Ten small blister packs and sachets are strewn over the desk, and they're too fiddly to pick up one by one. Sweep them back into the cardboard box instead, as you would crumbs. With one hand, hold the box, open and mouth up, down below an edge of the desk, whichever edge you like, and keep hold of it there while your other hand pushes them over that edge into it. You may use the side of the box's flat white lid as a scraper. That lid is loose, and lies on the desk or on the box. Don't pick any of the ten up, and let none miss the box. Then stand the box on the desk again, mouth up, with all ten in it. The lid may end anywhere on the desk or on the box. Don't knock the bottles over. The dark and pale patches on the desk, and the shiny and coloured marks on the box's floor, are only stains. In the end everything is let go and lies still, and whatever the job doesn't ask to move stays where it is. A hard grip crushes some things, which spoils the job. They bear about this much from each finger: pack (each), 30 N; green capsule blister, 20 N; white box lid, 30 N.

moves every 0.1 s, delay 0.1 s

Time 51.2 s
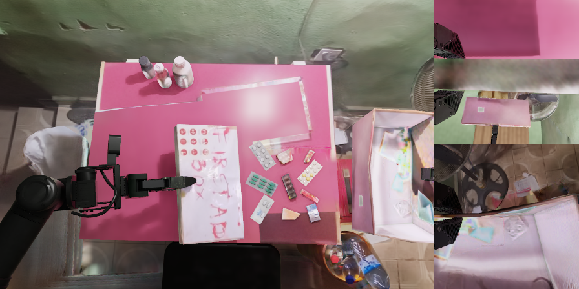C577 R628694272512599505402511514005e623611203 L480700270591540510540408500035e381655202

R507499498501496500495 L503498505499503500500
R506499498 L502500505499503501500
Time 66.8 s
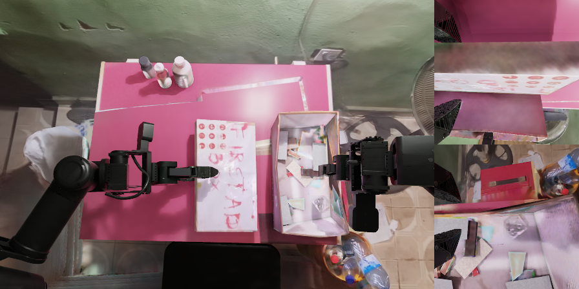C577 R573703277511599507401510506041e616615215 L493710276585552504552415499077e393662213

R498477498 L479500499
R498470500 L470499499
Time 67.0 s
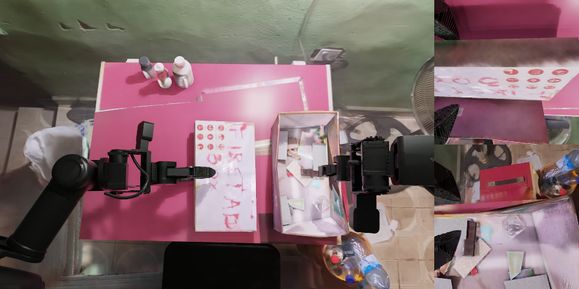C577 R572701276511599506401510506043e616614215 L490711275583556504556417498085e391661214

R499470500 L467499499
R500481500 L479500500
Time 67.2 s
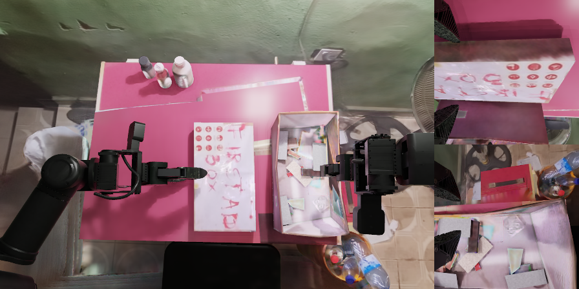C577 R572695275511599506401510506043e617612214 L485711275583556504556417498085e389659212

R501483499 L482499500
R503481496 L482497498
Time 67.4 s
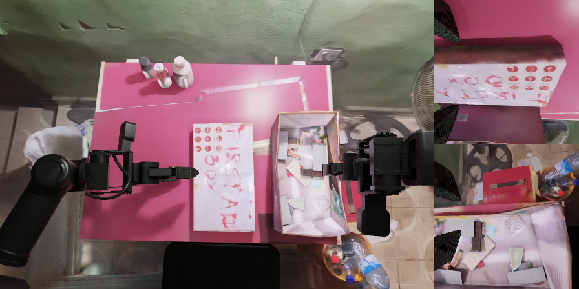C577 R572691275511599506401510506043e617611214 L480711275583556504556417498085e387657212

R503480497 L478498501
R502488499 L488498500
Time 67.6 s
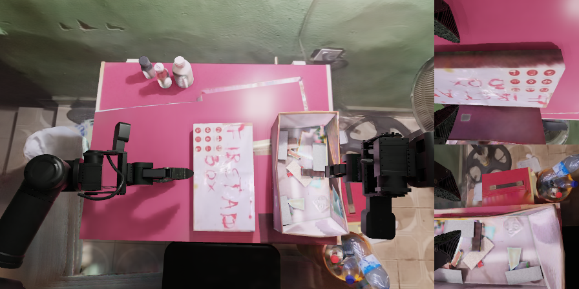C577 R572688274511599506401510506043e618610213 L476711275583556504556417498085e386656211

R504484496 L488488500
R507475491 L485477499
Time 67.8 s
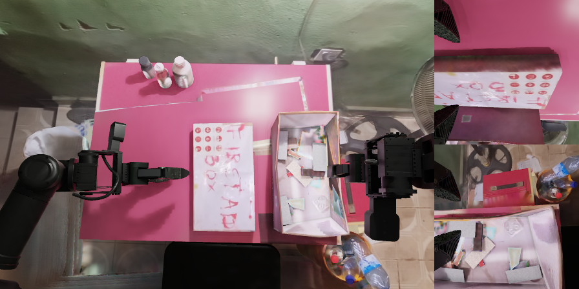C577 R573686273511599506401510506043e618609211 L474710275583556504556417498085e385655210

R505481496 L488483501
R502492501 L496493501
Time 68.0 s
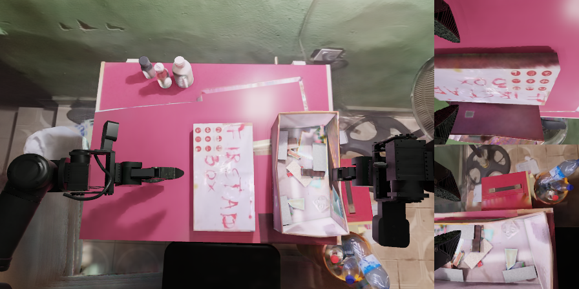C577 R574681272511599506401510506043e619608210 L471706275583556504556417499085e383653210

R501498500
hold
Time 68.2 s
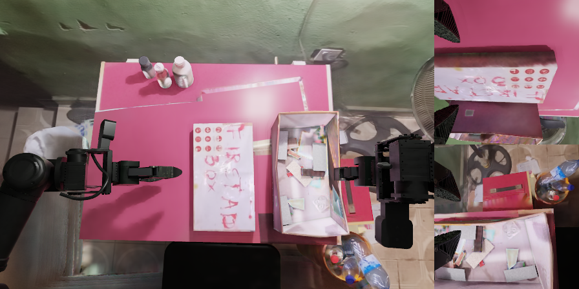C577 R574680272511599507401510506043e619608209 L471705275583556504556417498085e382652210

hold
hold
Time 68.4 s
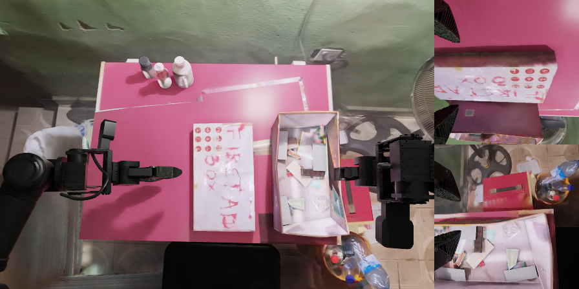C577 R574680272511599507401510506043e619608209 L471705275583556504556417498085e382652210

hold
hold
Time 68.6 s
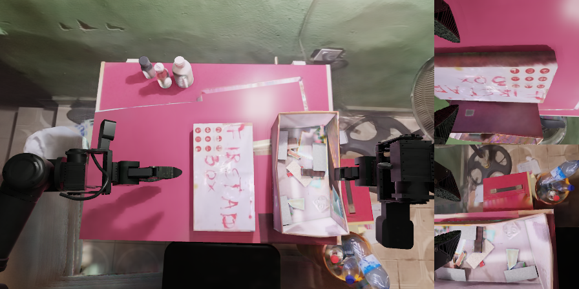C577 R574680272511599507401510506043e619608209 L471705275583556504556417498085e382652210

hold
hold
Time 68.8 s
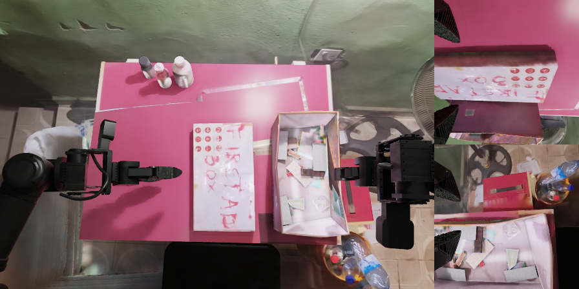C577 R574680272511599507401510506043e619608209 L471705275583556504556417498085e382652210

hold
hold
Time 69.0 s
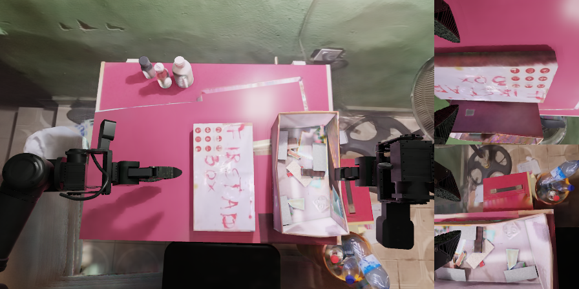C577 R574680272511599507401510506043e619608209 L471705275583556504556417498085e382652210

hold
hold
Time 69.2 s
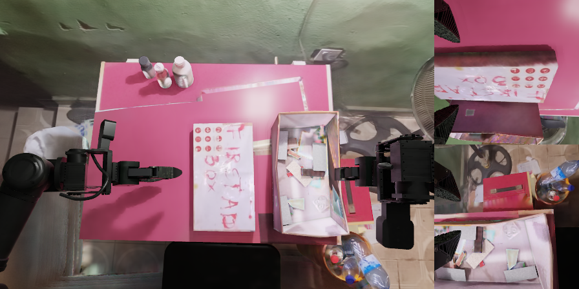C577 R574680272511599507401510506043e619608209 L471705275583556504556417498085e382652210

hold
hold
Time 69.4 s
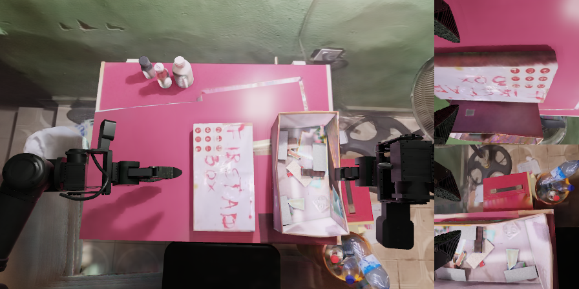C577 R574680272511599507401510506043e619608209 L471705275583556504556417498085e382652210

done
